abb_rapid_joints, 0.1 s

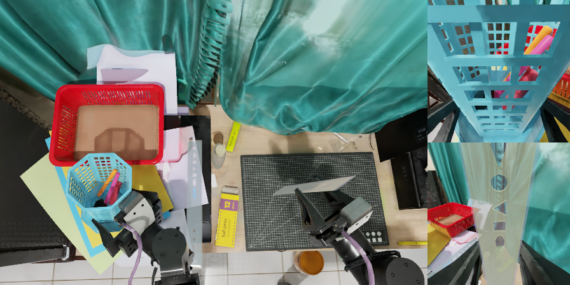R joints 30 85 35 49 -2 0, 379 8 213, 85 53 -2, 53 -85 1, 39. L joints 9 91 28 45 -43 5, 355 390 117, 59 78 -22, 72 -63 -30, 86. Camera 318 216 768, 26 -5 -96, -2 -100 5
T_ROB_R: MoveAbsJ [30.5,85.3,34.9,49.1,-1.6,-0.2], vmax, fine, tool0;
T_ROB_R: g_MoveTo 38.8;
T_ROB_L: MoveAbsJ [9.0,91.0,27.9,45.3,-43.0,5.5], vmax, fine, tool0;
T_ROB_L: g_MoveTo 86.2;

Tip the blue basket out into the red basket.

T_ROB_R: g_MoveTo 27.9;
T_ROB_L: MoveAbsJ [15.4,89.6,33.6,41.9,-37.2,26.5], vmax, fine, tool0;
T_ROB_L: g_MoveTo 76.0;
